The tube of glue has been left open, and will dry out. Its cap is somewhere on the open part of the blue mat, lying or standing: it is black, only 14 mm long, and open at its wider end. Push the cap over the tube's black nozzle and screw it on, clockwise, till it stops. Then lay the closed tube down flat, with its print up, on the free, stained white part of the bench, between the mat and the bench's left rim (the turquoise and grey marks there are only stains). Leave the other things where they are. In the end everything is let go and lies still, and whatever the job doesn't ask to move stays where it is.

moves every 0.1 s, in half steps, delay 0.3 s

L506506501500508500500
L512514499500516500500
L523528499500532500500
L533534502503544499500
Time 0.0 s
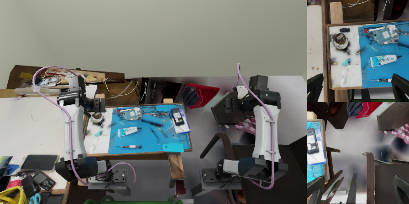C555 R600674365500589545600499502090 L424674365500589545600501499090

L544536503505558498493
L550534504508566497493
L555536507511572497492
L558538506511576497500
L558540506511578497494
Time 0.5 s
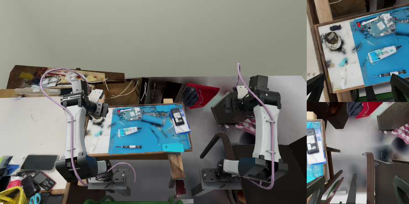C555 R600674365500589545600499502090 L429683364510591540597500476083

L560540507509578496500
L563548506507578495495
L563554506505578494500
L564560502506578492495
L564562502506578492500
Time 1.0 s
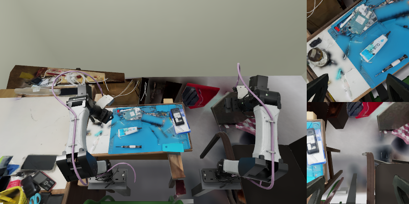C555 R600674365500589545600499502090 L437693364527591532578499437075

L567572501506576492494
L568578500506576492500
L568590500506566492500
L565598500506554492500
L555590502506536492500
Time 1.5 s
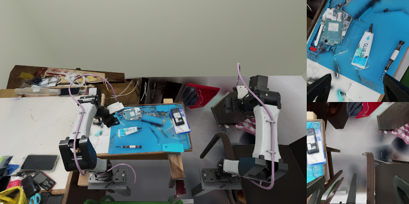C555 R600674365500589545600499502090 L449710363540591513538496408066

L544578507509520491500
L532552512509510491500
L526536511507504490500
L521518511505502491500
L518508505502502492500
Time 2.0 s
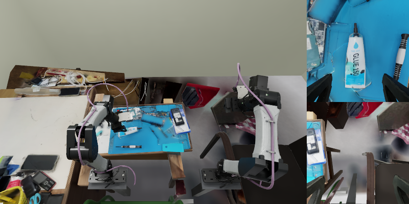C555 R600674365500589545600499502090 L456727363542590507520498402066

L516502499499502493500
L514502494497502492500
L514502491495500493500
L513502489493500492500
L512502490495500493500
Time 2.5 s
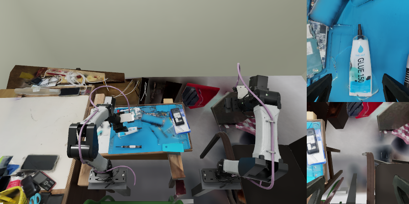C555 R600674365500589545600499502090 L456728365543590510519502402066

L509502491496500495500
L505500494
L502500496
hold
hold
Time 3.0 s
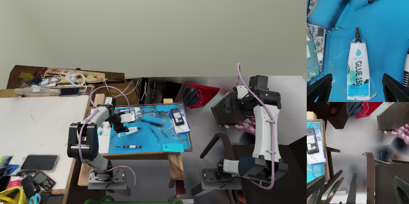C555 R600674365500589545600499502090 L458729364546589508519499402066

hold
L522518505500500500495
L541532508500500500495
L549540510
L535542516
L517538523506496501500
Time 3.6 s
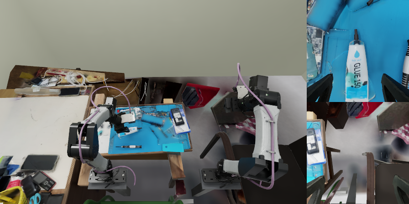C555 R600674365500589545600499502090 L461731363546589506518497402062

L508536523506496501500
L506530519505496503500
L505524516505498503500
L503520515507498504500
L501520514507498504500
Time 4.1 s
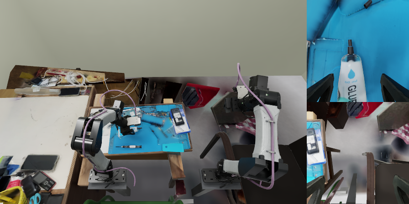C555 R600674365500589545600499502090 L467739363547588505518495402061

L501516512505498503500
L498518512505500503500
L496518512504500505500
L495514509
L496510507
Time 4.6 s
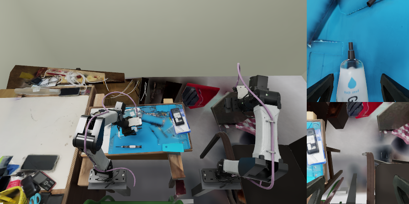C555 R600674365500589545600499502090 L468742364547588506519496402061

L495504509504500505500
L496504507
L495504506
L495504506
L495504504
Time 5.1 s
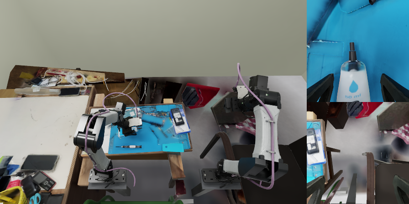C555 R600674365500589545600499502090 L468743364547588506519497402061

L496504503
L497502501
hold
hold
hold
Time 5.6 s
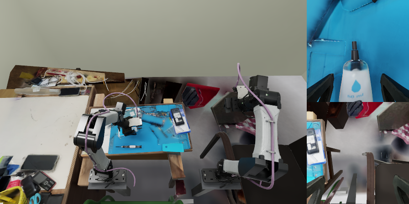C555 R600674365500589545600499502090 L467744365545589507519498402061

hold
R482510500502494501500 L500500500501500498460
R464520499504488502500 L500500500501500498460
R431540498507476504489 L500500500501500498460
R402546501513468505489 L500500500500500500462
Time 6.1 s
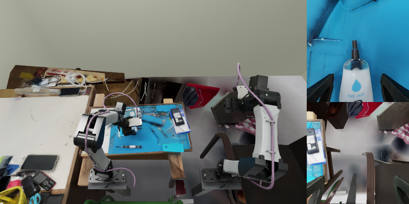C555 R600674364500590544600499502090 L467744365545589507519498402042

R380552505520460508485 L500500500500500500462
R368554510524456510491 L500500500500500500462
R363558516527456514486 L500480500
R358556520528454515490 L500462500503500499490
R355554523527456517486 L500426500504502497490
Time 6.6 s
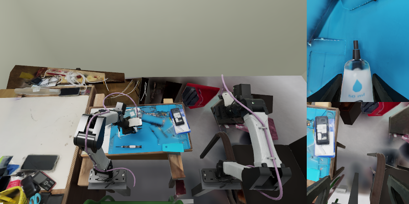C555 R582687361488589544597501525071 L467744365545589507519498402039

R352550524529456518491 L502390505509504496490
R349548525529458518487 L502364513524508492490
R349552525528458519491 L504356509536514487490
R349552525526462518487 L503390499542520484490
R347550524526462518492 L501422498546524481490
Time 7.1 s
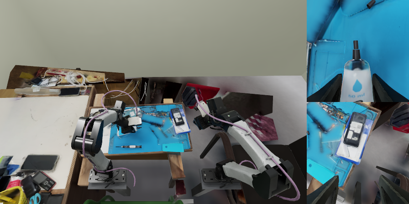C555 R555704360468584543583503556049 L467733366546588510518502402039

R344546522526466520490 L502458501550526481490
R344546522526468520494 L505478503554528479490
R352542519522476518494 L509478514559528479490
R361536520520484517500 L509470525563528479490
R382522519518494516500 L511464531560524480490
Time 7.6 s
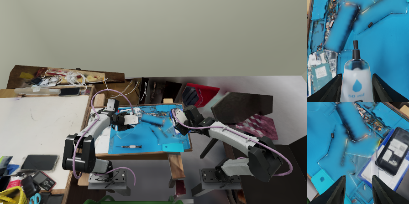C555 R527720360453580537564502577031 L466723363555580525508524403039

R392504525517500516500 L510462528557522482490
R415486528516504517500 L511460526546518486490
R432482525512504515500 L510460523538514488490
R458496519510504512500 L508460523530510491490
R471508512507502508500 L505466516522506493490
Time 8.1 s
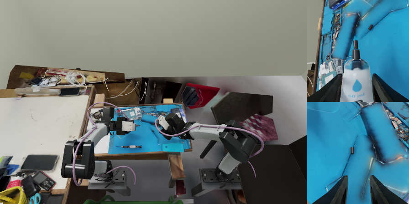C555 R506731360447576537557500582029 L467725364566566536500548412039

R479516509507502508500 L504470514516504495490
R483520507505500507500 L502472513514504494490
R487514502506500505500 L502472510514504496490
R489508499 L502476510511502497490
R489500499 L502484505508502497490
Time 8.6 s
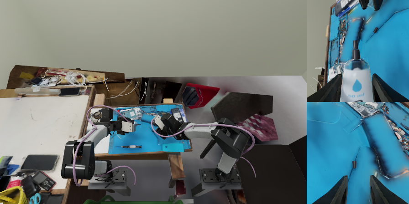C555 R503734362446574539558500581029 L467723365569561539499555416039

R489500499 L502492505
R492500498 L501496503
R492502498
R495504497
R496504498
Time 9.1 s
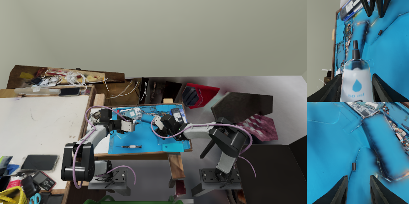C555 R502734362445573540558499581029 L468720366570559541498558419039

hold
hold
hold
hold
hold
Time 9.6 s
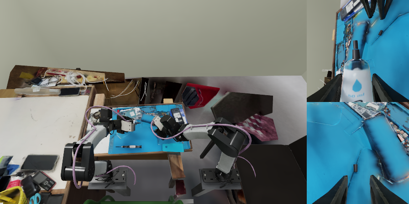C555 R501735362444572541558499581029 L468720366570559541498558419039

R489512503
R478520507498498499500
R475520509
R473510513
R472498515505498507500
R475496514505498507500
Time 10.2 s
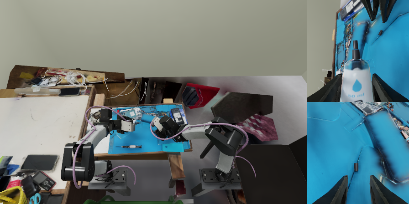C555 R501740361446575539558499582029 L468720366570559541498558419039

R478498511503498506500
R478498511503498506500
R478494511503498506500
R481494510503498506500
R482494509503498506500
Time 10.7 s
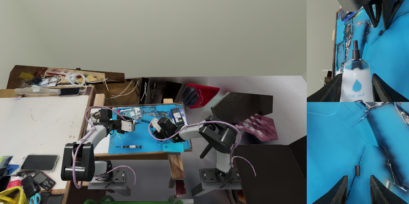C555 R499744362446575539558499582029 L468720366570559541498558419039

R484490510503498506500
R485490508
R487488507
R488488505
R488488505
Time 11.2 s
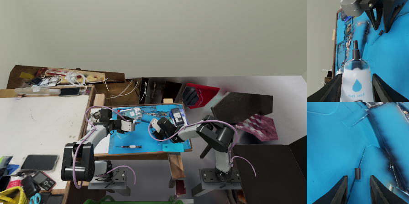C555 R498745363445574539558499582029 L468720366570558541498558419039

R488490505
R490490506
R491492504
R495496502
hold
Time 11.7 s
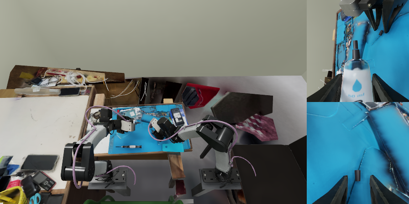C555 R497744363444573540558499582029 L468720366570558541498558419039

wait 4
R500500496
R501502494
R502506496500500500490
R502510496500500500490
R504512497498502499482
